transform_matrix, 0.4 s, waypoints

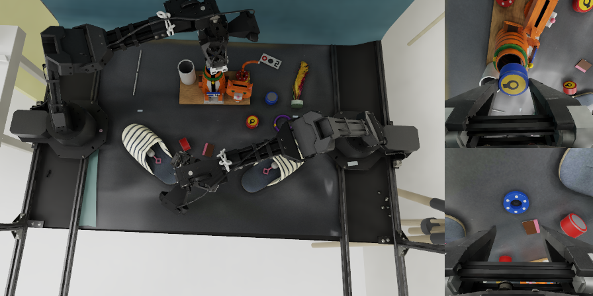R -130 35 69, 23 -14 -96, 51 86 0, 62. L 176 15 191, 0 1 -100, -96 -29 0, 41. Camera -269 -23 943, 23 0 -97, 4 -100 1
right matrix: -0.831 0.506 0.231 -0.130 0.486 0.863 -0.139 0.035 -0.270 -0.003 -0.963 0.069; gripper: 0.062
left matrix: 0.287 -0.958 -0.002 0.176 -0.958 -0.287 0.007 0.015 -0.007 0.000 -1.000 0.191; gripper: 0.041

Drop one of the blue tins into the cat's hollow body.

right matrix: -0.831 0.508 0.229 -0.142 0.490 0.862 -0.133 0.034 -0.265 0.002 -0.964 0.038; gripper: 0.063
left matrix: 0.287 -0.958 -0.001 0.181 -0.958 -0.287 0.006 0.018 -0.006 0.000 -1.000 0.168; gripper: 0.029
